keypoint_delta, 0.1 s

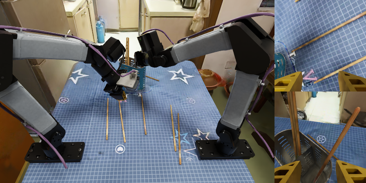R 29 386 700, -20 42 88, 97 0 22, 38. L -43 450 516, 48 87 12, -34 32 -88, 41. Camera 582, 0 65 76, 100 0 0

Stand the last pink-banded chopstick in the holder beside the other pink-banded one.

R533477490481497493493504501 L512498491479507500488512488
